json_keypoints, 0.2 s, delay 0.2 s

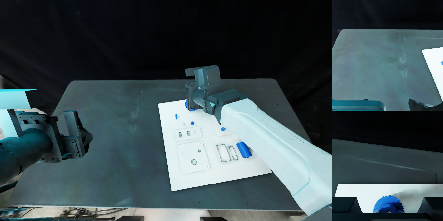R 547 -89 85, 71 12 -70, 17 -99 0, 30. L 338 258 232, 75 2 -67, 2 -100 -1, 74. Camera 232 14 552, 51 3 -86, 1 -100 -2
{"right": {"points": [462.8, -103.1, 168.6, 543.3, -64.0, 84.9, 551.6, -113.0, 84.7]}, "left": {"points": [248.3, 255.1, 312.4, 338.8, 210.6, 232.2, 336.7, 304.6, 232.7]}}

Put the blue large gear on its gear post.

{"right": {"points": [458.4, -103.0, 151.5, 536.5, -70.1, 64.3, 543.1, -109.0, 64.4]}, "left": {"points": [248.3, 255.1, 312.3, 338.7, 210.6, 232.0, 336.6, 304.6, 232.5]}}
